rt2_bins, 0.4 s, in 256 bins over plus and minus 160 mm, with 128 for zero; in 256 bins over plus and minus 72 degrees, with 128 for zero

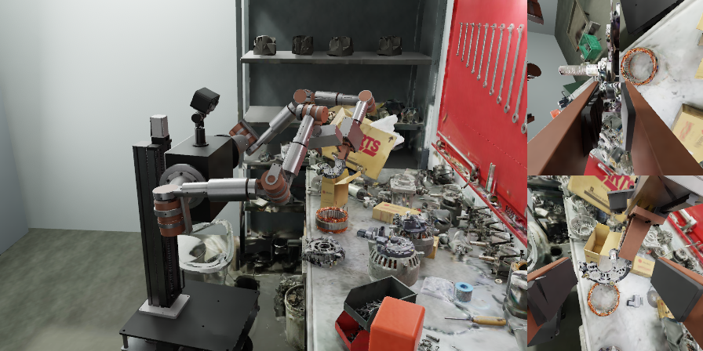R 593 51 324, 28 71 -65, 96 -14 25, 72. L 639 109 275, -23 -59 -77, 28 72 -64, 15. Base. Camera 792 -1690 848, -24 91 -34, 97 26 0

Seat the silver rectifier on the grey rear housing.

0 137 155 97 130 130 124 0 128 128 128 128 128 128 255 128 128 128
